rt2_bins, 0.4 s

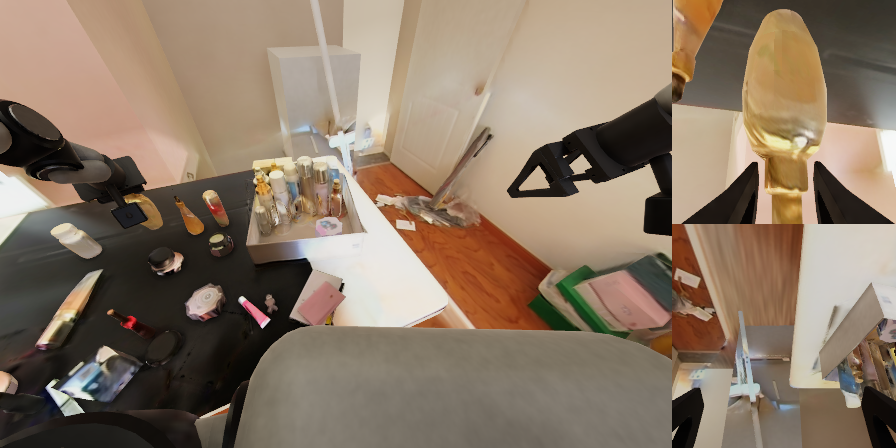R 350 -250 313, 42 19 -89, -41 91 0, 89. L 461 556 193, 46 41 -79, -66 75 0, 31. Base. Camera 62 60 508, 70 1 -71, 2 -100 1

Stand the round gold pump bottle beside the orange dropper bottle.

0 128 128 128 128 128 128 2 142 143 97 128 128 128 183 128 128 128
